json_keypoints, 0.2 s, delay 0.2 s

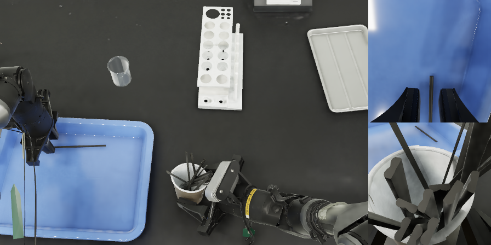R 311 22 44, 37 83 -41, 91 -41 -2, 55. L 410 323 36, 1 -1 -100, 100 4 1, 16. Camera 5 -3 862, 48 5 -87, 4 -100 -4
{"right": {"points": [266.7, -77.8, 92.7, 277.5, 37.8, 44.7, 345.3, 6.9, 43.4]}, "left": {"points": [409.0, 324.1, 155.5, 427.7, 324.0, 35.7, 392.1, 322.6, 35.4]}}

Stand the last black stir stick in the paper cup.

{"right": {"points": [266.6, -77.8, 92.6, 277.9, 37.6, 44.5, 344.8, 7.1, 43.2]}, "left": {"points": [410.9, 324.4, 128.9, 428.7, 324.6, 8.8, 392.7, 323.2, 8.9]}}
